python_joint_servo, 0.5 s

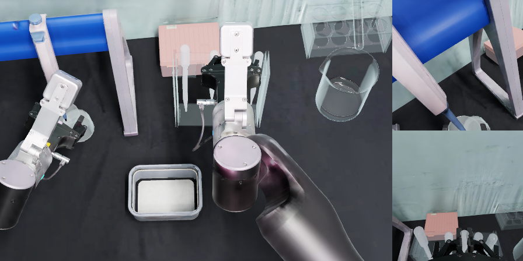R joints 39 10 -39 -88 47 34 -54, 637 -65 223, 94 -5 -34, -5 -100 1, 8. L joints -47 42 61 -81 -50 30 12, 618 219 79, 80 -16 -58, -39 -88 -29, 53. Camera 85 10 1064, 45 -2 -89, -4 -100 0
right.servo_j([0.676, 0.166, -0.684, -1.531, 0.827, 0.589, -0.940])
right.gripper.move(0.008)
left.servo_j([-0.822, 0.727, 1.061, -1.418, -0.875, 0.516, 0.206])
left.gripper.move(0.053)

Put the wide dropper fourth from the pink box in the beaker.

right.servo_j([0.766, 0.123, -0.608, -1.607, 0.905, 0.761, -1.032])
right.gripper.move(0.004)
left.servo_j([-0.665, 0.742, 0.999, -1.337, -0.910, 0.109, 0.115])
left.gripper.move(0.051)
